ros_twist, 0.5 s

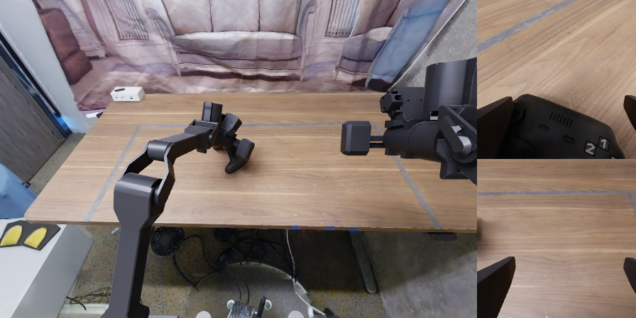R 349 -251 296, 78 0 -62, -1 -100 -1, 86. L 585 37 71, 57 -55 -61, -68 -74 4, 86. Camera -16 20 619, 68 3 -73, 2 -100 -3

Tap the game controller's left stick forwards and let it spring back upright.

right_twist: {linear: {x: 0.000, y: 0.000, z: 0.000}, angular: {x: 0.00, y: 0.00, z: 0.00}}
right_gripper: {position: 0.086}
left_twist: {linear: {x: 0.004, y: -0.006, z: -0.010}, angular: {x: 0.00, y: 0.00, z: 0.00}}
left_gripper: {position: 0.086}
